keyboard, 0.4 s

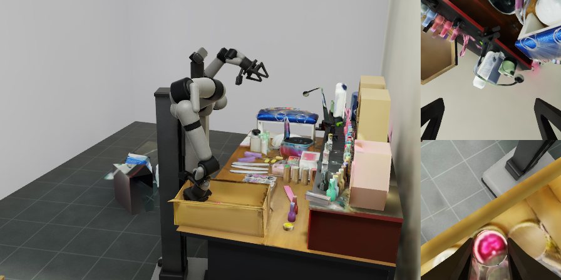R -78 869 1615, -35 87 35, 72 0 70, 34. L 259 481 2213, 79 61 -7, -24 41 88, 89. Base. Camera 890, 0 34 94, 100 0 0

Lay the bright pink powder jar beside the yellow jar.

R> a4 r14 s2 j1 x6 L> x1
